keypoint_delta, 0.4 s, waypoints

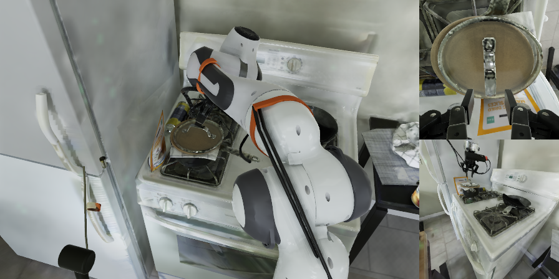R -27 753 800, -35 93 7, -34 -6 -94, 42. Camera 970, 0 73 69, 100 0 0

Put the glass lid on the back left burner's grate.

R488532501504502502501501493
